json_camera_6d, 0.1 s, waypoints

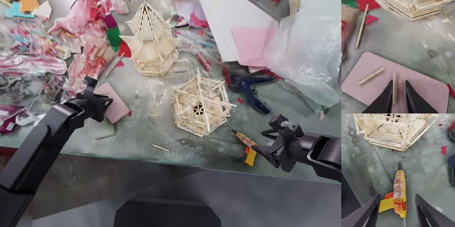R 262 81 469, -40 -5 91, 68 -69 26, 53. L -229 -50 588, 36 -36 86, 89 42 -19, 18. Camera 551, -3 -38 -93
{"right": {"position": [0.262, 0.081, 0.469], "rotation": [-0.617, -0.723, -0.310, 0.675, -0.689, 0.263], "gripper": 0.053}, "left": {"position": [-0.229, -0.050, 0.588], "rotation": [0.292, -0.833, -0.469, 0.887, 0.420, -0.193], "gripper": 0.018}}

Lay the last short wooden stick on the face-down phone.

{"right": {"position": [0.263, 0.081, 0.470], "rotation": [-0.619, -0.721, -0.313, 0.673, -0.692, 0.261], "gripper": 0.055}, "left": {"position": [-0.179, -0.002, 0.545], "rotation": [0.287, -0.833, -0.473, 0.890, 0.414, -0.190], "gripper": 0.021}}
